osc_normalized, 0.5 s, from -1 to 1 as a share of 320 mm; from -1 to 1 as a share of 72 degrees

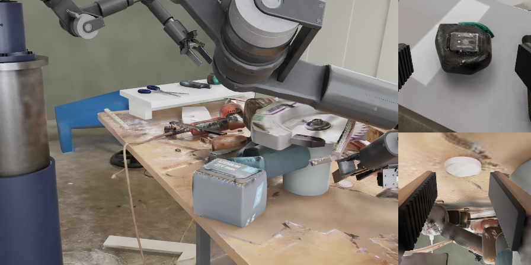R 569 -452 25, 19 79 -59, -97 23 0, 42. L 718 385 153, 40 -61 -68, -84 -53 -2, 74. Camera -109 -1064 348, 47 84 -26, 88 -48 0

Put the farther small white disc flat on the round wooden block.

[0.005, 0.011, -0.008, 0.000, 0.000, 0.000, -0.17, 0.000, 0.000, 0.000, 0.000, 0.000, 0.000, -1.00]
